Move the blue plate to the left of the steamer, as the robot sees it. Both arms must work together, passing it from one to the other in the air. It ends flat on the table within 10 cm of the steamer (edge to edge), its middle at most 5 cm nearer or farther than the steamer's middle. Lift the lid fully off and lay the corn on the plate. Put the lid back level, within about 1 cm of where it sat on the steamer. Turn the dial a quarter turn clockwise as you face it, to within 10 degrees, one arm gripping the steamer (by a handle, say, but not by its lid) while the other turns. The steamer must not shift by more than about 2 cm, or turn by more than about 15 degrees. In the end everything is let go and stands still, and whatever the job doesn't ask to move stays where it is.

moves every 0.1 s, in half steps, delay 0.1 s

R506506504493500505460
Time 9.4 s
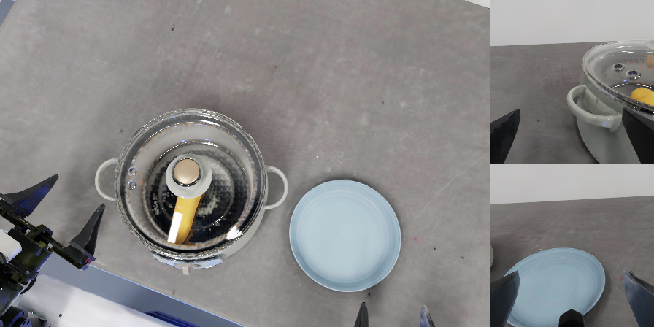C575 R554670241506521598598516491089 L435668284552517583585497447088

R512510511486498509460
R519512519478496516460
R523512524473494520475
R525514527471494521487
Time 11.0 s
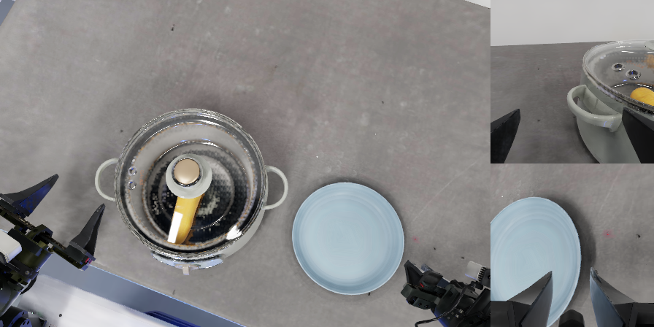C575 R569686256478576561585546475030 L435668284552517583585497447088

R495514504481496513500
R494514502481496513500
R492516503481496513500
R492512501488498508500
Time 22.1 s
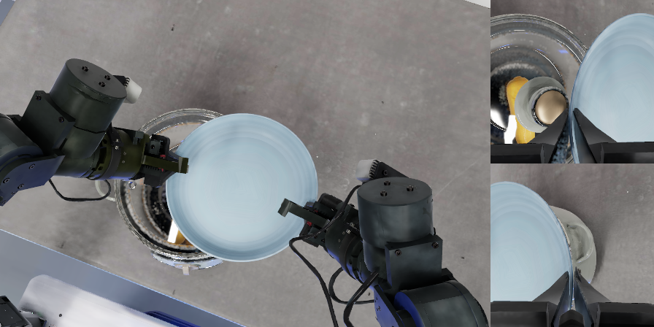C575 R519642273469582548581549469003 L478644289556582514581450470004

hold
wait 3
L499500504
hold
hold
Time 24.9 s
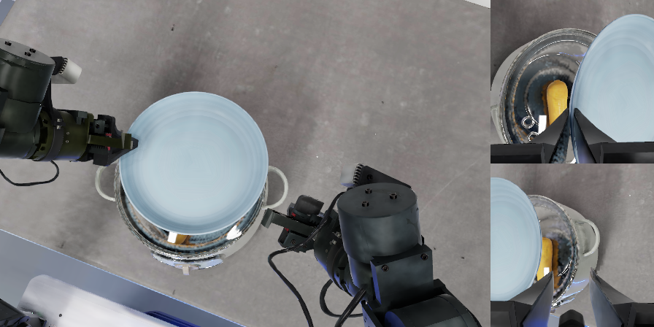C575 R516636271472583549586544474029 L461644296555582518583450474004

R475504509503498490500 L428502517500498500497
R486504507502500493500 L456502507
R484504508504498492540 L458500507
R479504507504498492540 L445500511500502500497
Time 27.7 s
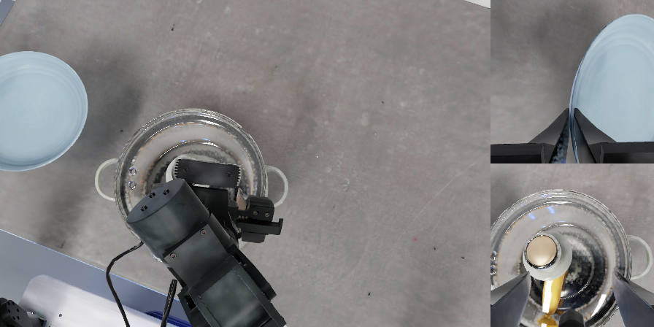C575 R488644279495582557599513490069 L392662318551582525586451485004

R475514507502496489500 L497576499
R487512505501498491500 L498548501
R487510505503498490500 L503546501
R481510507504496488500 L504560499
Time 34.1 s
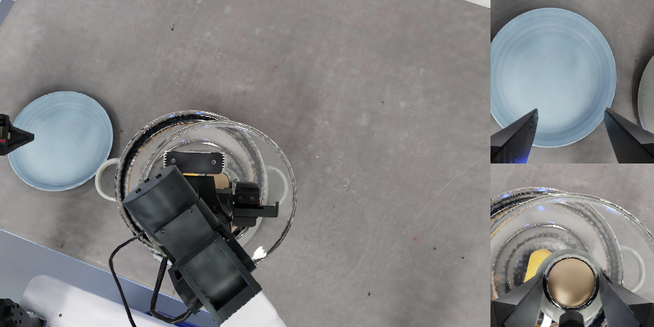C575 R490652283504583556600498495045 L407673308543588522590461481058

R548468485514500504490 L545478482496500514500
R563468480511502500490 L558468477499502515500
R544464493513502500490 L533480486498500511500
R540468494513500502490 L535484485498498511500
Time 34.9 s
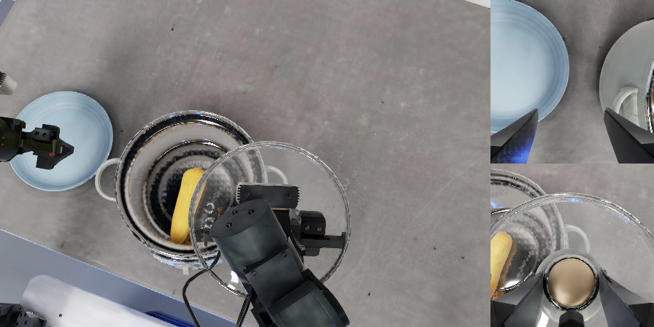C575 R510651274504583556600499494045 L427664300533593518593471477058

R546472486511498502490 L549490483501498515500
R563470480511500500490 L565486479501500515500
R543468491513500500490 L536492489502498512500
R539472490513500500490 L535498490502496512500
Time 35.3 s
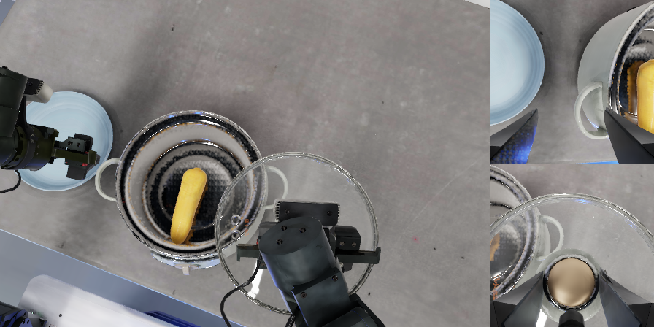C575 R519651270503582556600500494045 L436662296528595517594476476058

R546474486511498500490 L548500485501498515500
R564472482511500500490 L565498481501500515500
R543470491512500498490 L537498491502498512500
R528472496510498499490 L535502492502496512500
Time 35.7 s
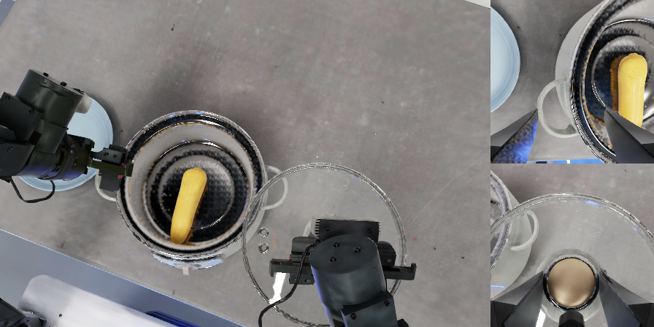C575 R529650265503582557600500494045 L448662292522596515595483474058

R523474498511498500490 L548506487503498514500
R532474495513500500490 L565510481503500516500
R521474499513500500490 L538506493504498511500
R506472506511498500490 L534506494504496511500
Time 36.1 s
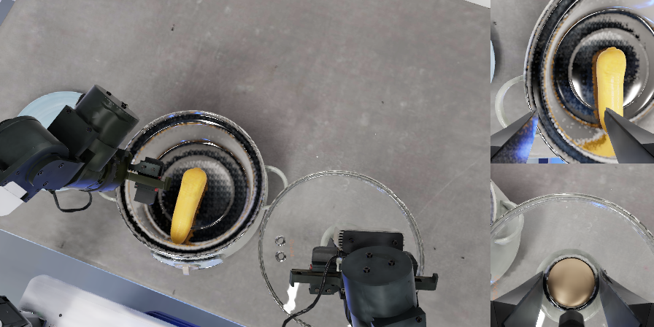C575 R535651262503582557600500494045 L459663288515598514595489472058

R498472511511498500490 L540506492504498511500
R498472511513500500490 L547508488504500511500
R500472511513500500490 L536506494504498511500
R500472511512500498490 L525504498505498509500
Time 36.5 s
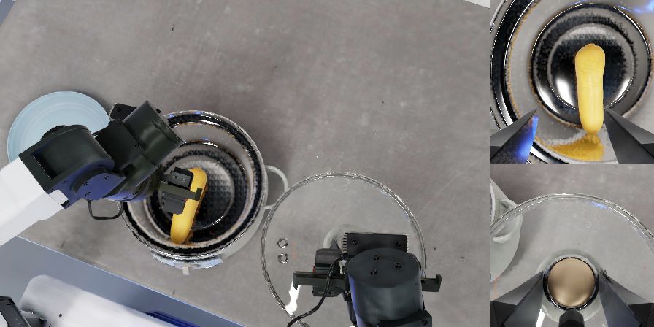C575 R535650262503582557600501495045 L467664285511599513596494472058

R500476511510500499490 L519504500505498509500
R501484508506500500490 L515502501505498507500
R501492504 L511504502505498507500
R501496502 L510502503506500506500
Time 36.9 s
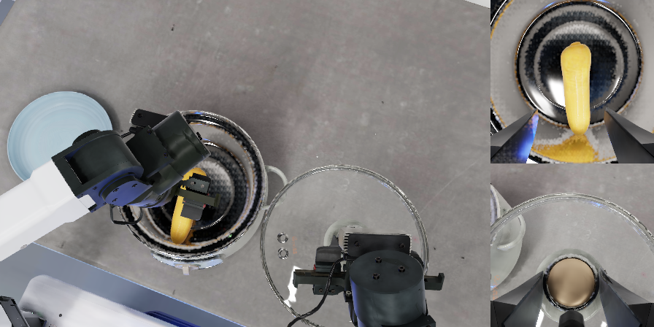C575 R535648263503580560600500495045 L472665283508599513596496472058

L510502503506500506500
L510502503505500507500
L510504505505500507500
L504502505506498504500
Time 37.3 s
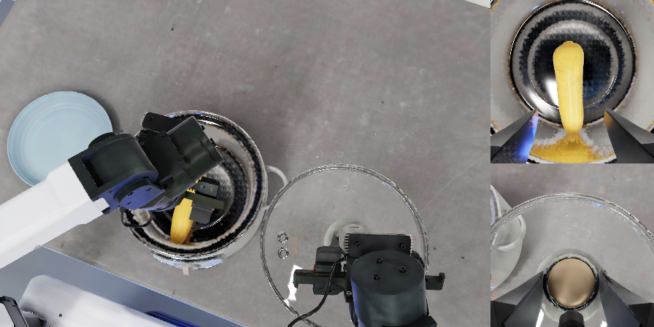C575 R535647263503580560600501495045 L474665282506599513596498471058

L498502507505498502500
L497500510505498502500
L499498509505500502500
L499498509505500502500
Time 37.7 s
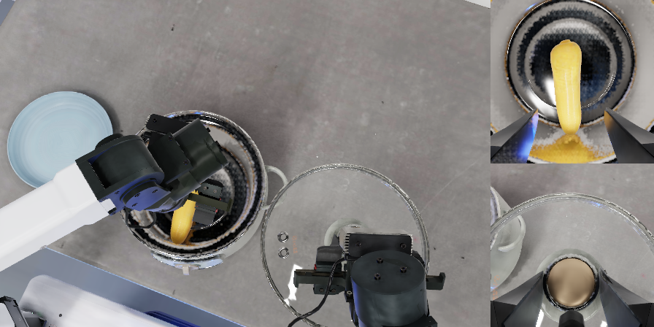C575 R535647263503580560600501495045 L475665282505599513596498472058

L496502508505500502500
L496502508
L499500504
hold
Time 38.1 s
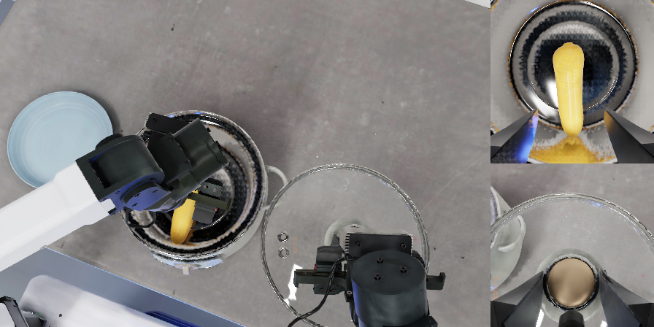C575 R535647263503580560600501495045 L475665282504599514596500472058

hold
hold
hold
L500518500494498502500
L500538500487496505500
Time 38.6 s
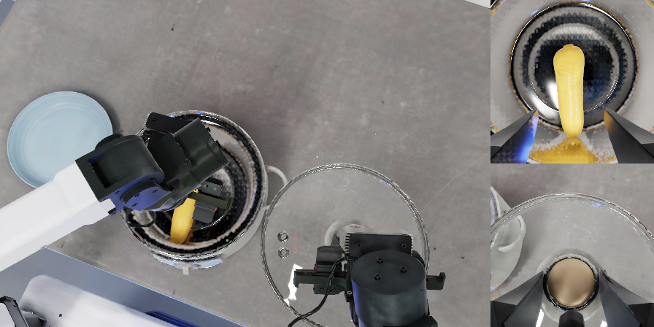C575 R535647263503580560600501495045 L475665283504599515596500472058

L499562498477496506500
L499566496474494505500
L501554496478496504500
L502542495487500500500
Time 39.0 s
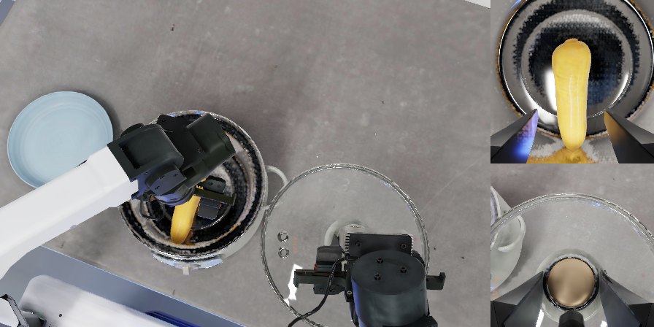C575 R535647263503580560600501495045 L474676283499600503597501475058

L502536495
L503530497
L503526497
L503522497
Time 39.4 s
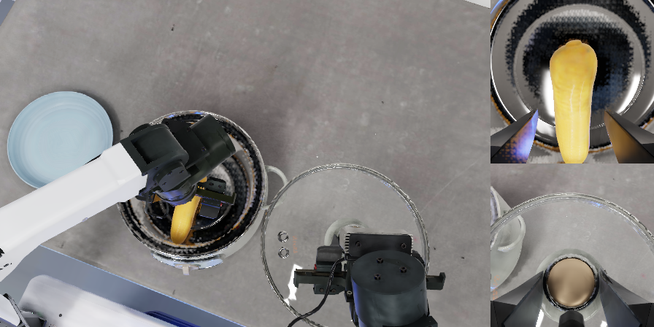C575 R535647263503580560600501495045 L474682283499600500597501476058

L503520497
L501518497
L501518496
L501518496
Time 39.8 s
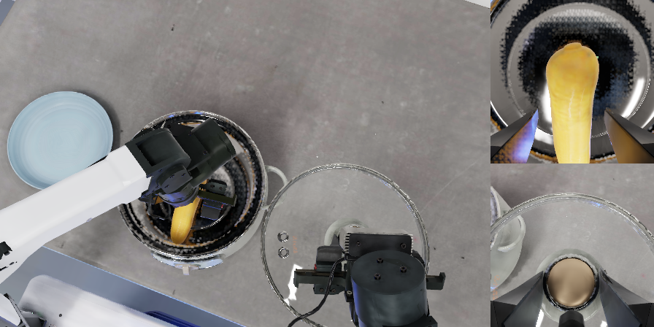C575 R535647263503580560600501495045 L474686283499600500597501476058

L501514496
L501508497497500499460
L501504497498500501460
L501502496498500501460
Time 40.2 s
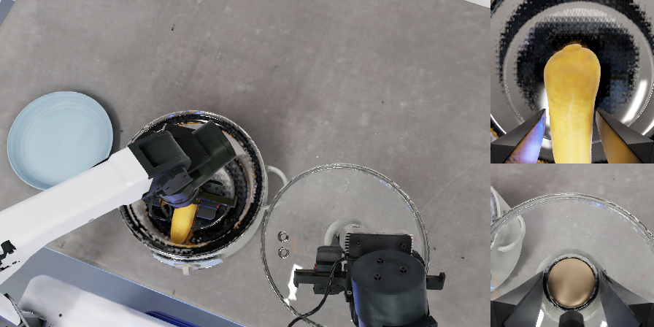C575 R535647263503580560600501495045 L474687283499600500597501476039

L501502496498500501466
L499502496498500501467
L499502496498500501467
L499502496
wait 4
L503478501499500498490
L504454505501500497490
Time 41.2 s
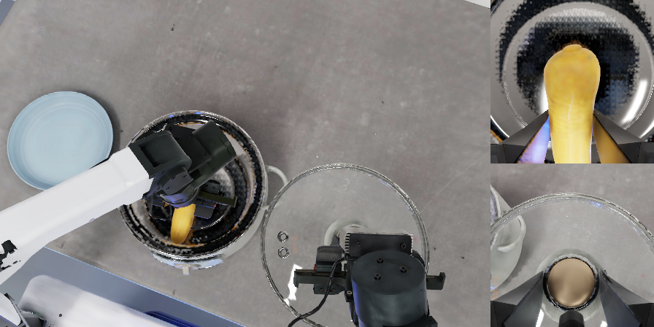C575 R535647263503580560600501495045 L474687283499600500597500476034

L503432508504500494490
L501422510506498494490
L501418510506498494490
L498446507
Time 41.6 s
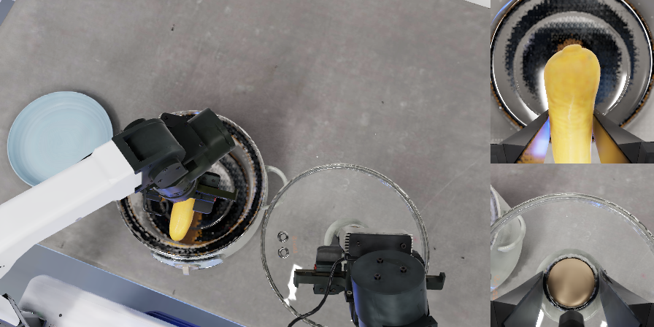C575 R535647263503580560600501495045 L476675284503600501597498476034

L485448512505498496490
L477438519504496494490
L473424526507496491490
L480452516504500494490
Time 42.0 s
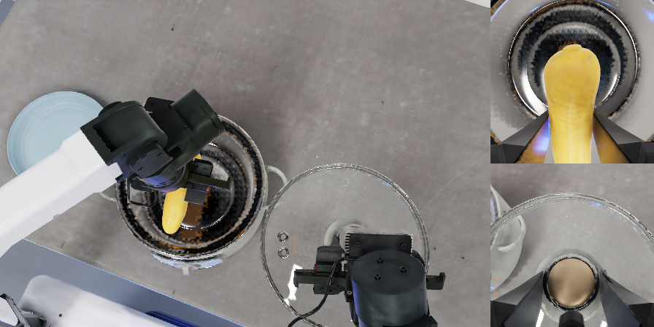C575 R535647263503580560600501495045 L474665286506600504597495478034

R487500505 L466470518502500499490
R474500511 L446474528
R467500514 L435468534500498500490
R482500509 L457476524
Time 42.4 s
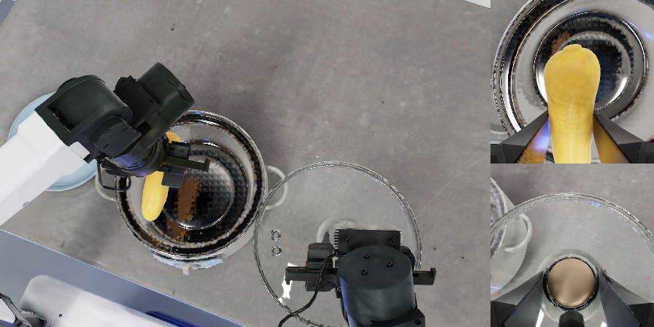C575 R531647265501580560600501497045 L466659291506600504598494480034

R474498516 L458488519
R456498524 L445494526503502501490
R438500528 L430494536503498501490
R461500516 L454494525
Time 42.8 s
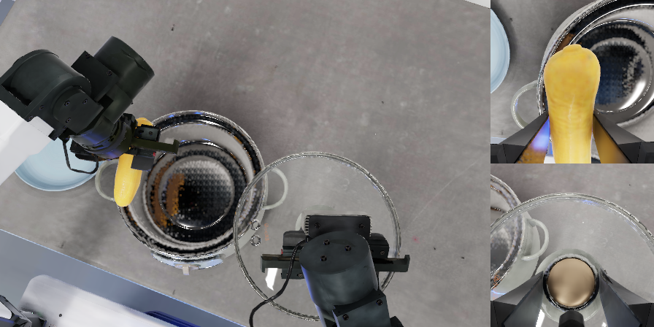C575 R525647268502580560600500497045 L458657295506600502598494482034

R466500518501506497490 L455496522
R459500523501506496490 L444496526502502499490
R442502527 L430496536
R465502515 L455494522503502501490
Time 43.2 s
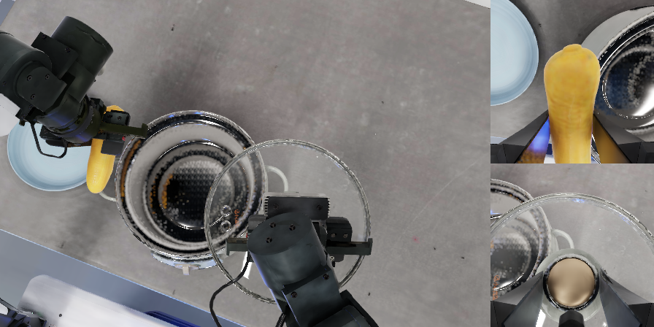C575 R513647273501580561600501497045 L445658301505600502599495484034

R469502515501506496490 L457496522
R461500522500506494490 L444500526502500499490
R444502526 L429504534
R465504515 L456502524
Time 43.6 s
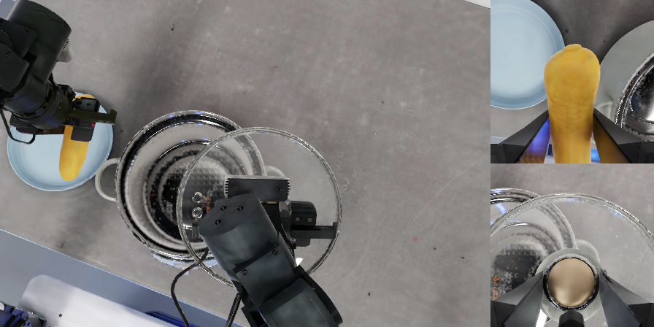C575 R503647278501579561600502497045 L434658305504600501599496486034

R471504514501504496490 L460508525503502501490
R462502520500506494490 L449516529
R445502526501504496490 L434520536501498502490
R467506514499504496490 L456510526
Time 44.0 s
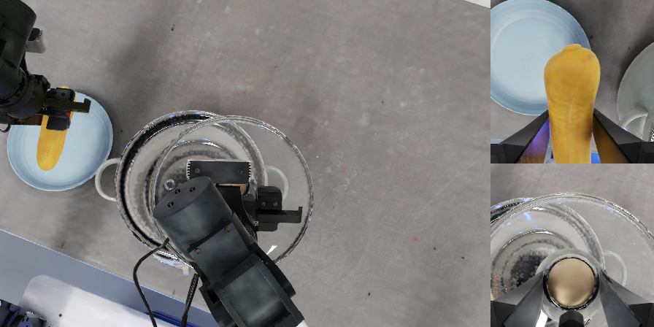C575 R493647283500579561600502497045 L424661310504600500599496488034

R473508514500504494490 L465522521
R462506520499506492490 L461538522503500503490
R445508526500504494490 L454550527503498503490
R470510511498504494490 L468530524
